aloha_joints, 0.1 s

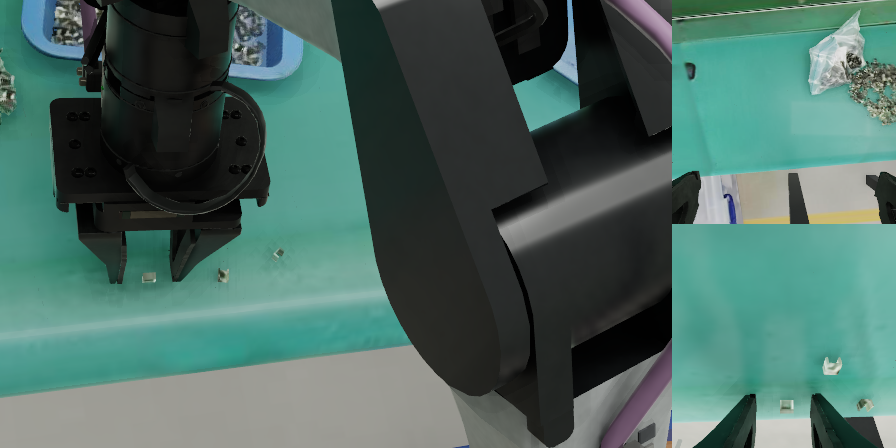R joints 25 127 86 -66 -7 22, 297 -71 14, -30 -1 -95, 4 -100 0, 27. L joints 13 73 90 -78 6 11, 275 277 316, 49 1 -87, 2 -100 -1, 90. Camera 3 3 714, 40 -23 -89, -9 -97 21
[0.229, 1.282, 1.579, -1.363, 0.101, 0.188, 1.00, 0.433, 2.210, 1.509, -1.156, -0.120, 0.376, 0.30]

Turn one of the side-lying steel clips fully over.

[0.229, 1.282, 1.579, -1.363, 0.101, 0.188, 1.00, 0.431, 2.210, 1.510, -1.168, -0.116, 0.374, 0.30]
